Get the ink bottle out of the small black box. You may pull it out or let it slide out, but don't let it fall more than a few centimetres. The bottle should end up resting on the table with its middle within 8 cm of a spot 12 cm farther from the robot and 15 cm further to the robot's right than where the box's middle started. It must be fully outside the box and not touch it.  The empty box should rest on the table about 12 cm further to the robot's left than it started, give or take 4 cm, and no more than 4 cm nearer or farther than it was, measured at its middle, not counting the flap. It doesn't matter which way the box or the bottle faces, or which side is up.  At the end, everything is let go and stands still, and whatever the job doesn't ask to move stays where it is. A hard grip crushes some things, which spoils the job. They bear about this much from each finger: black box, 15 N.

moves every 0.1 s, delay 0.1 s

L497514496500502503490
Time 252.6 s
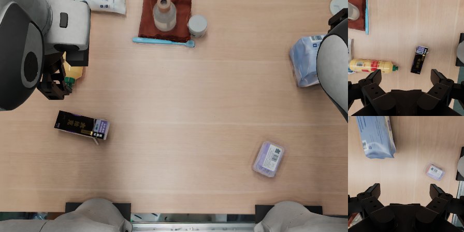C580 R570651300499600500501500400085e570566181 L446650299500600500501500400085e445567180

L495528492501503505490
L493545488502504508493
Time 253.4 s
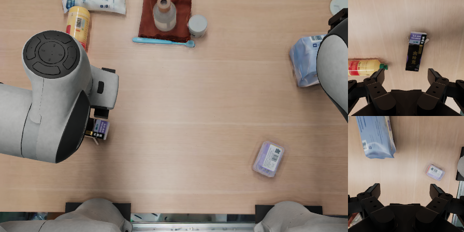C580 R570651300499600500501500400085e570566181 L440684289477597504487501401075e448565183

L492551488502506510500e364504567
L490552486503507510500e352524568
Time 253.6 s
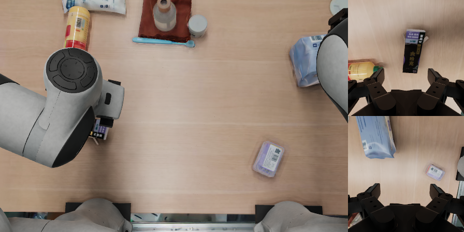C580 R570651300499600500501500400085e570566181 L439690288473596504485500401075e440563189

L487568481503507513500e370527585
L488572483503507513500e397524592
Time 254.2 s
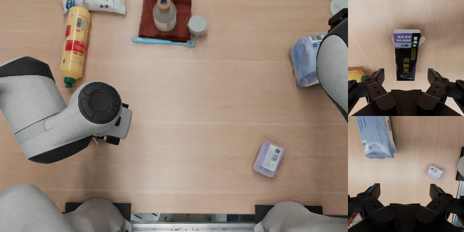C580 R570651300499600500501500400085e570566181 L436707282462592507478499402075e405569209

L498506501
L498498503
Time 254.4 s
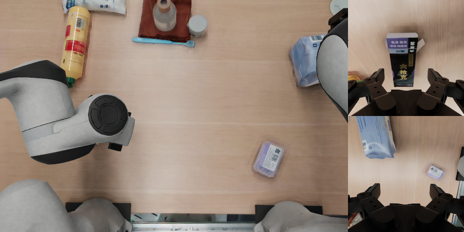C580 R570651300499600500501500400085e570566181 L435711282460591509477500403075e402570215

hold
hold
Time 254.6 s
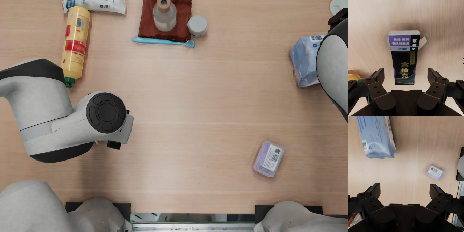C580 R570651300499600500501500400085e570566181 L435711282460591509477499403075e403570215

hold
hold
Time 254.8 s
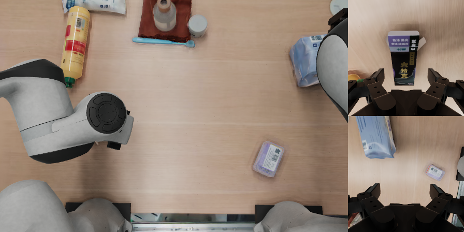C580 R570651300499600500501500400085e570566181 L435711282460591509477499403075e403570215

L496510501
L491520502
L488524502
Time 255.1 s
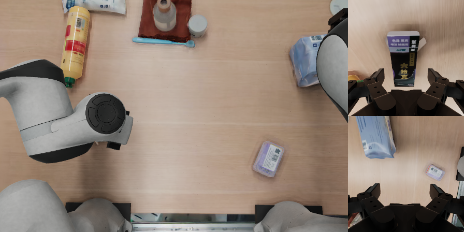C580 R570651300499600500501500400085e570566181 L433715281461592508477499403075e406568220

L492519504
L496513503
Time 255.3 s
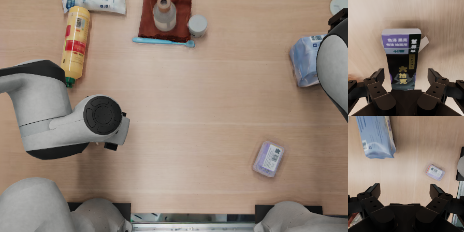C580 R570651300499600500501500400085e570566181 L432718282460591509477499403075e410567225

L495510502
L495508501
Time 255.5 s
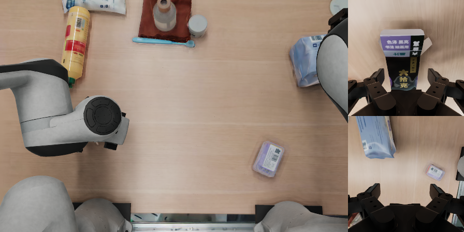C580 R570651300499600500501500400085e570566181 L431720282460591509477499403075e412566230

L496507501
L498504501
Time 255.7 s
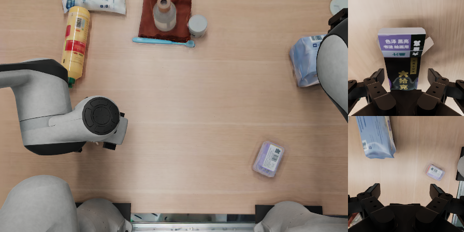C580 R570651300499600500501500400085e570566181 L430722282460591509477499403075e412567232

L500502501501500500473
L499501500501500500473
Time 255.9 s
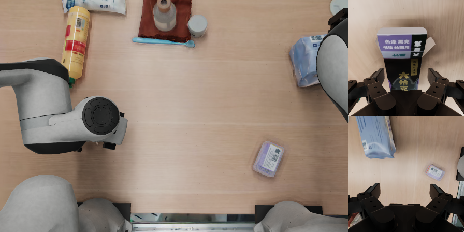C580 R570651300499600500501500400085e570566181 L430722283460591509477500403071e412567233

L499501500500500500477
L500500500500500500487
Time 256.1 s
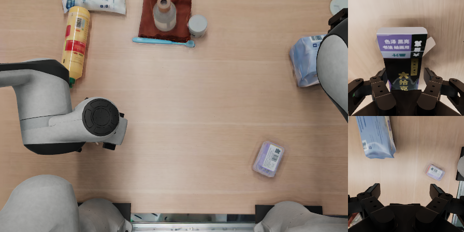C580 R570651300499600500501500400085e570566181 L430723283460591509477500403057e412567233

L500498500
L500496500e511494496
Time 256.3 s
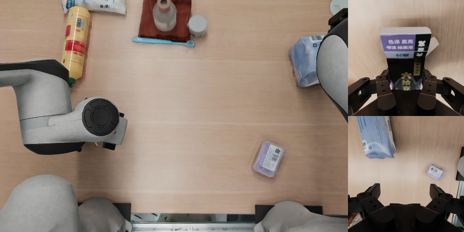C580 R570651300499600500501500400085e570566181 L430722283460591509477500403048e412567233

L500491499e515491489
L499488499
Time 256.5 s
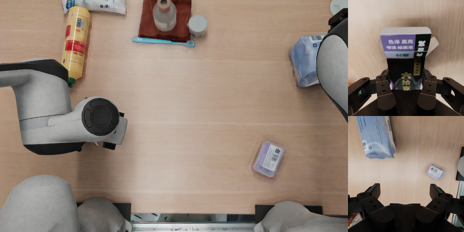C580 R570651300499600500501500400085e570566181 L430721283460591510477500403048e413566232

L499492499
L499497499
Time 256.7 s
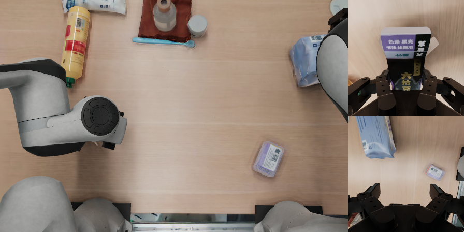C580 R570651300499600500501500400085e570566181 L430719283460591510477500403048e415565229

hold
hold
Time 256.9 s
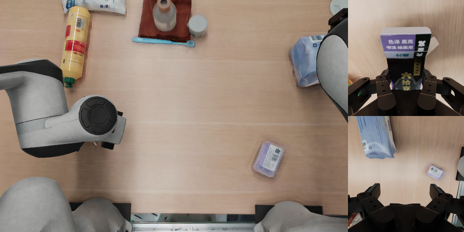C580 R570651300499600500501500400085e570566181 L430719283460591510477500403048e415565228

hold
hold
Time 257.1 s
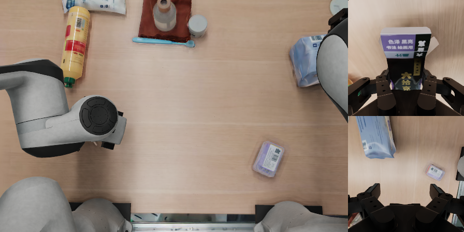C580 R570651300499600500501500400085e570566181 L430719283460591509477500403048e415565228

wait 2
L506496505500496500500
L512492510500492501500
L519491517500490502500
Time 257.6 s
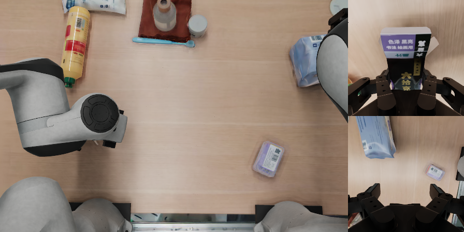C580 R570651300499600500501500400085e570566181 L432717284460591507483500401048e415565229

L522494518500489503500
L523496519500488505500
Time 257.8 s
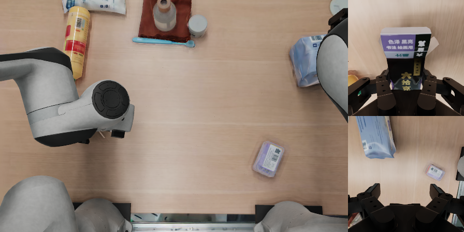C580 R570651300499600500501500400085e570566181 L435716287458591505489500401048e418564232

L524496521500486506500
L526497522500486507500
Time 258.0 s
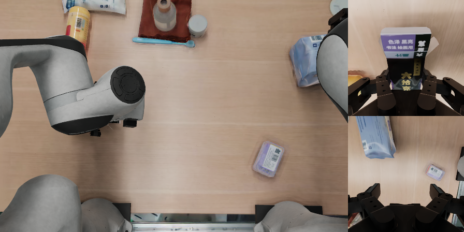C580 R570651300499600500501500400085e570566181 L442715292454589500501500400048e427563239

L526499522499485507500
L525501521498485509500e484526552
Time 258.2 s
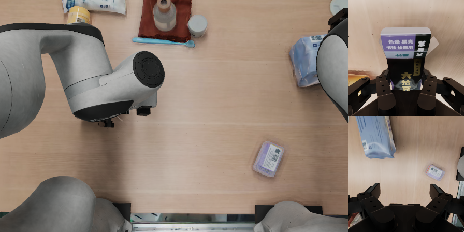C580 R570651300499600500501500400085e570566181 L447714296450586496511501401048e430565247

L526502522497486509500e483533557
L515501515499492506500
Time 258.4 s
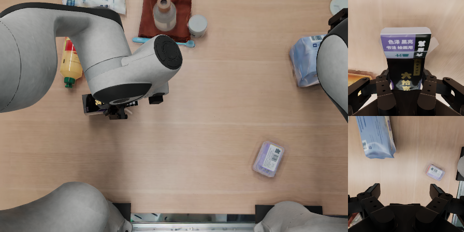C580 R570651300499600500501500400085e570566181 L451715299446584489519500402048e428569254

L509501512499494506500
L507502509499494508500
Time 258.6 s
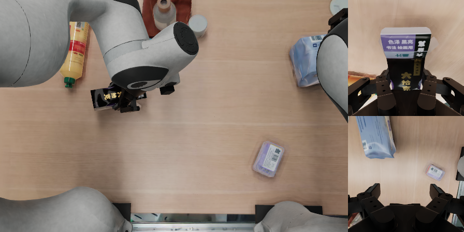C580 R570651300499600500501500400085e570566181 L454715302443581486524500403048e427574263

L513503510498495507500
L511499508497498510500
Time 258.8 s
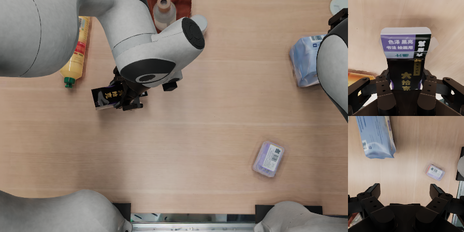C580 R570651300499600500501500400085e570566181 L457715303440578482528500404048e429577267

L502493504496499515500
L507491505495500518500
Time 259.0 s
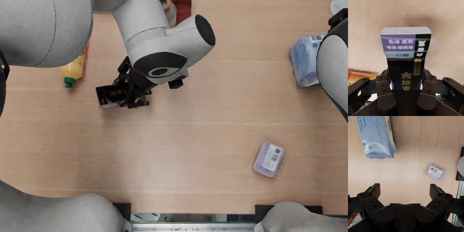C580 R570651300499600500501500400085e570566181 L458714304434572479529500404048e432581272

L512491505496500517500e512535533
L507490506497499514500e502533527
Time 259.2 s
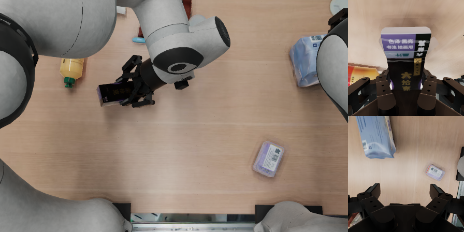C580 R570651300499600500501500400085e570566181 L460712304425562478528500404048e436587278

L503494506497498510500
L500498504499499505500
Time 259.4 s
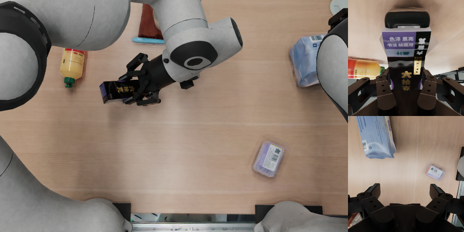C580 R570651300499600500501500400085e570566181 L461711305419554475529500404048e437593283

L501498503e502503502
Le497502501
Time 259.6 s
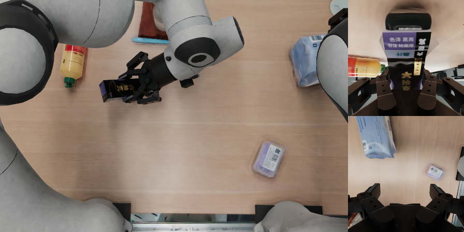C580 R570651300499600500501500400085e570566181 L462710305418551475529500404048e438595285

L497500502
L498501502
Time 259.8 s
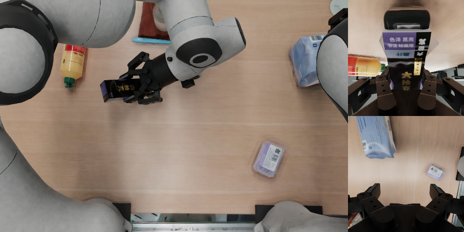C580 R570651300499600500501500400085e570566181 L462710305418551474530500405048e437595285

hold
hold
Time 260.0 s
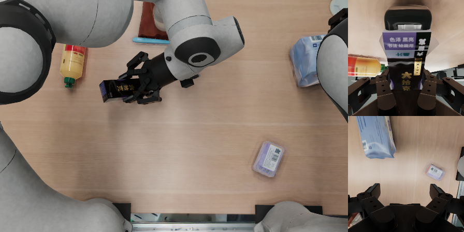C580 R570651300499600500501500400085e570566181 L462710305418551474530500404048e437595285

L498501502
L499501501
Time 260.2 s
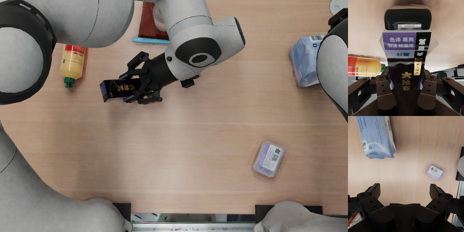C580 R570651300499600500501500400085e570566181 L462710305418551475529500404048e437595285

hold
hold
